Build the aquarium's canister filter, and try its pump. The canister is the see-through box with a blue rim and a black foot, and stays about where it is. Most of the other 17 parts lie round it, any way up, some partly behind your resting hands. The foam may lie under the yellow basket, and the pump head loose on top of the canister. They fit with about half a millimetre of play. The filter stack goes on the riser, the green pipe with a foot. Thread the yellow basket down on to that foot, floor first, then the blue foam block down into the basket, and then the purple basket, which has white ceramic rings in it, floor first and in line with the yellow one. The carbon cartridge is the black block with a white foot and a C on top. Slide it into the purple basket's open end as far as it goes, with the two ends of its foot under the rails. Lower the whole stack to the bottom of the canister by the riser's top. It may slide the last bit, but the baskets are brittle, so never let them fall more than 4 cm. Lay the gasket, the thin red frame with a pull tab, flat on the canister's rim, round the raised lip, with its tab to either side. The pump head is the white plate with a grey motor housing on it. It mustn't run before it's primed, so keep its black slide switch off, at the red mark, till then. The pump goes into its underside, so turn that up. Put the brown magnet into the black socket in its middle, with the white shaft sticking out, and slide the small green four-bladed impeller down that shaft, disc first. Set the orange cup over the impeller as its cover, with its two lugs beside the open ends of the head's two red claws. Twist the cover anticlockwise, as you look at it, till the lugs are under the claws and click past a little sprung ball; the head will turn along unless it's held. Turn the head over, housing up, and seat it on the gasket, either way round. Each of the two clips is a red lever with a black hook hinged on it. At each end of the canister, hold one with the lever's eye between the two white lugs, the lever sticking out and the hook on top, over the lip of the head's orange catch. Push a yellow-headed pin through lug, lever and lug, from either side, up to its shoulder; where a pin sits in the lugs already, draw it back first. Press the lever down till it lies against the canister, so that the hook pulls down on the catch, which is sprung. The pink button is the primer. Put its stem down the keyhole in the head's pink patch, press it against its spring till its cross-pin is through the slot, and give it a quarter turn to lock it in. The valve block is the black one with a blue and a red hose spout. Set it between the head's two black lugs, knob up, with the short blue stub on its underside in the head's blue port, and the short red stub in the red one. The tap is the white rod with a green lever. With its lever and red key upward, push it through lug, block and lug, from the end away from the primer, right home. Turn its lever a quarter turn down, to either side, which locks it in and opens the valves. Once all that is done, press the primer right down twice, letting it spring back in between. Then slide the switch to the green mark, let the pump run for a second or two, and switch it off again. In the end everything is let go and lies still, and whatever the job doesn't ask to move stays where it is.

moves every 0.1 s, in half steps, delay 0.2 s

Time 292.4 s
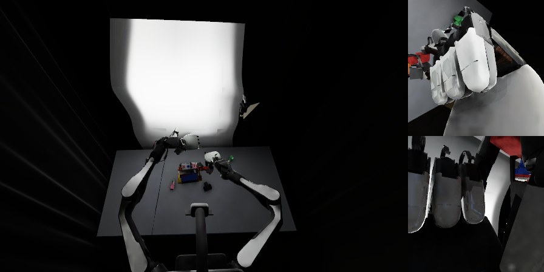C552 R513774400447584491515499401022 L480742416503599486594502534090

R498492503
R498494503 L494480498
R499496502 L490460497500500503500
R499496502 L465472486498500509500
R499496502 L442496474499498514500
L435514470499498514500
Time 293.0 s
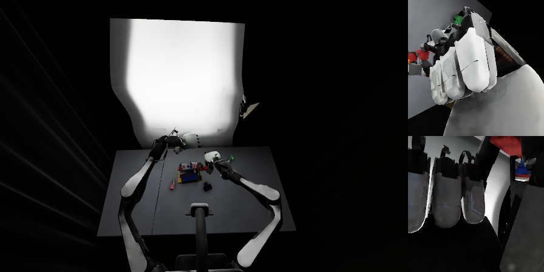C552 R513774400447584491515499401022 L479737415502599486594503534090

L429520471499496514500
L430522467498496513500
L429524461498496516500
L451516475500498510500
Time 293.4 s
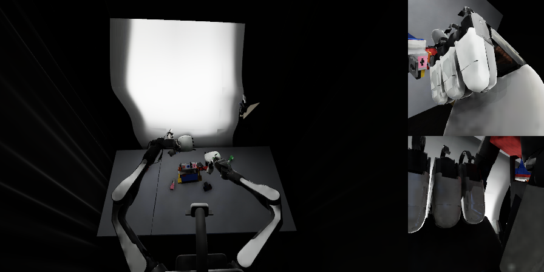C552 R513774400447584491515499401022 L469740410493598484593512535090

L451514473502498511500
L445516463502496511500
L436520452499498514500
L449514469500496510500
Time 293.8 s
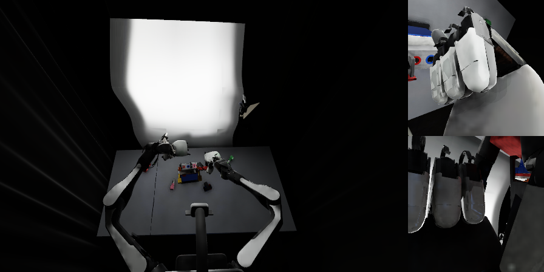C552 R513773400447584491515499401022 L460743404486598483591519536090

L450512467502496511500
L448512456503496512500
L441516445502498514500
L454510465502498511500
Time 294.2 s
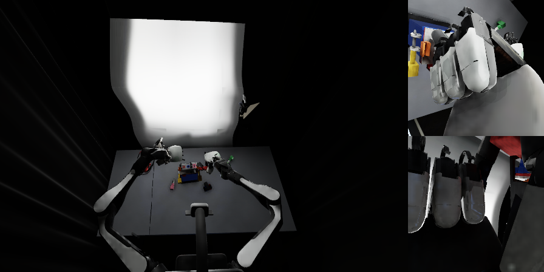C552 R513773400447584491515499401022 L451746396479596483589526538090

L454510465502496514460
L455514453504496518460
L458514453504496518464
L456516459506496525482
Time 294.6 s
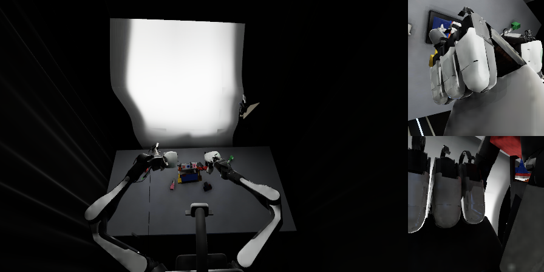C552 R513773400447584491515499401022 L443749387470594483585535540065

L458516463510496530492
L470516470515498536500
L480512477519500537500
L497502488526506535500
